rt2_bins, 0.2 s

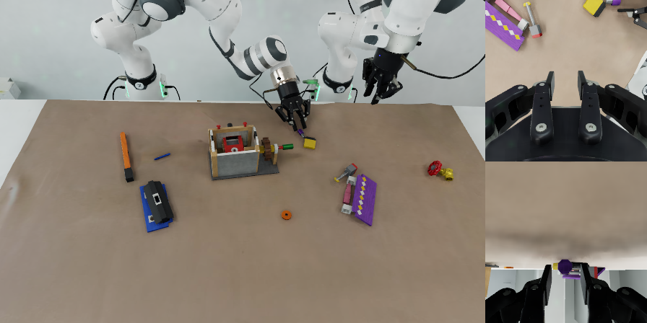R 285 211 20, 82 29 -50, -34 94 0, 35. L 385 367 254, 0 1 -100, -94 -35 0, 33. Camera 1073 -34 853, -60 3 -80, 2 100 3

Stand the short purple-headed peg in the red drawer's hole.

0 128 128 128 128 128 128 157 128 128 128 128 128 128 159
